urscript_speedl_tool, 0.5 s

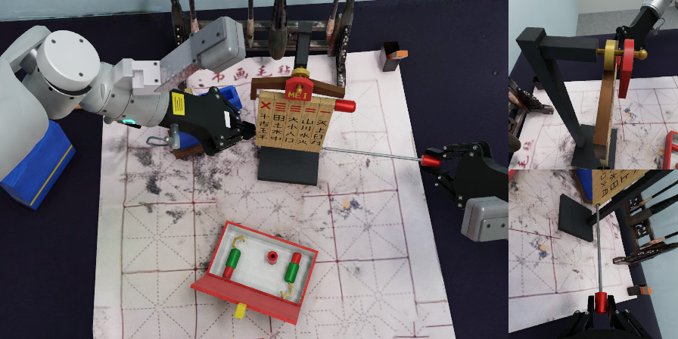R 245 716 337, -66 48 58, 10 -70 70, 15. L -8 681 365, 76 64 8, 11 0 -99, 0. Camera 808, 0 91 41, 100 0 0

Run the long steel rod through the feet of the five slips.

speedl(in_tool([0.011, 0.000, 0.011, 0.00, 0.00, 0.00]), a=5) # right
rq_move(255) # right
speedl(in_tool([0.000, 0.000, 0.000, 0.00, 0.00, 0.00]), a=5) # left
rq_move(255) # left
